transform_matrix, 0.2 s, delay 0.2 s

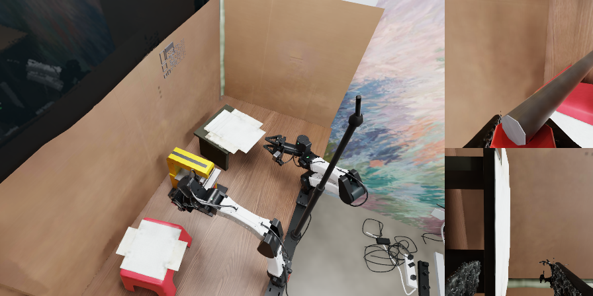R 284 -301 247, 99 11 1, -1 1 100, 54. L 514 218 334, 77 -3 -64, -64 1 -77, 29. Camera 106 617 1367, 26 -55 -79, -90 -43 0
right matrix: -0.111 -0.007 0.994 0.284 0.994 0.014 0.111 -0.301 -0.014 1.000 0.006 0.247; gripper: 0.054
left matrix: -0.024 -0.643 0.765 0.514 -1.000 0.007 -0.025 0.218 0.011 -0.765 -0.643 0.334; gripper: 0.029

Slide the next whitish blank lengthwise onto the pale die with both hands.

right matrix: -0.097 -0.019 0.995 0.311 0.995 0.012 0.097 -0.300 -0.014 1.000 0.018 0.231
left matrix: -0.024 -0.644 0.765 0.514 -1.000 0.007 -0.026 0.218 0.011 -0.765 -0.643 0.333; gripper: 0.028
